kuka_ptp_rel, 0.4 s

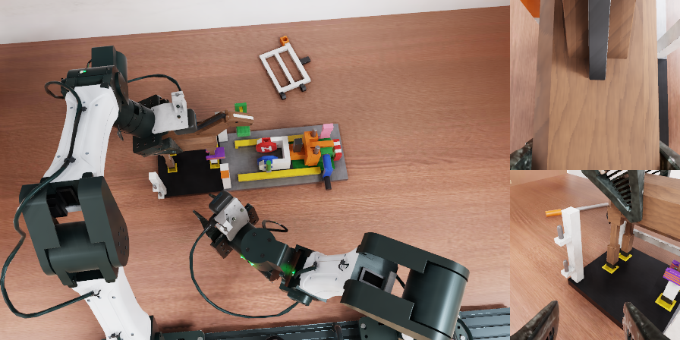R joints 61 109 34 60 17 5, 259 129 113, 69 67 -26, 70 -72 -1, 40. L joints 2 119 97 -67 30 91, 406 184 125, 3 -51 -86, -100 -4 -1, 52. Camera 49 61 910, 33 -4 -94, -8 -100 1

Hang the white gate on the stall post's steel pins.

R: GRIP(40.4)
L: PTP_REL {A1 -0.18, A2 -1.09, A3 -1.96, A4 0.70, A5 -0.58, A6 0.36}
L: GRIP(37.8)
